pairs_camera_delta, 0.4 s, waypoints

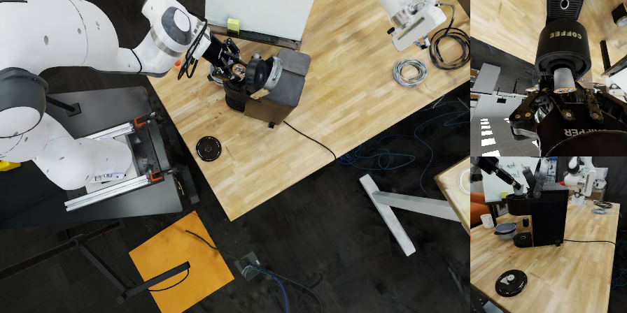R 17 -301 834, 71 33 62, 31 -94 14, 51. Camera 1126, 0 -7 -100

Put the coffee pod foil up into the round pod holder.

position x=-8 y=+4 z=-4 rotation rx=+1.8 ry=+9.2 rz=-2.3 grip=-40
